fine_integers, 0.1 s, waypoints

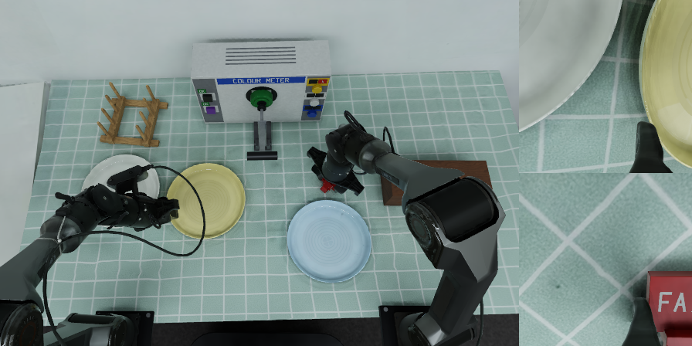R 327 -156 14, 2 -2 -100, -70 -72 0, 39. L 236 216 59, 20 -31 -93, 15 -93 34, 35. Camera 3 -5 858, 38 2 -92, 0 -100 -2
32743,-15594,1370,28977,-11733,439,3904,23611,21604,5886,27812,2571,2424,3529

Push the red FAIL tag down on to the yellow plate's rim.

32631,-14985,4175,29715,-10559,1255,0,23310,20415,6904,28220,-614,3121,3626
